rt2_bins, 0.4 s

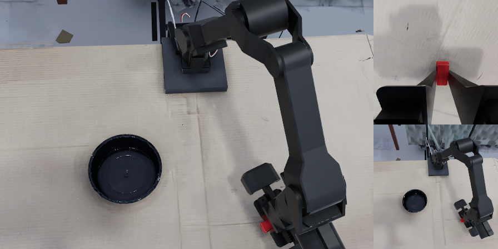R 377 113 30, -1 0 -100, 93 38 -1, 15. Camera 523 -113 816, -42 9 -90, 8 99 7

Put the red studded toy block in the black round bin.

0 106 79 163 128 129 94 255
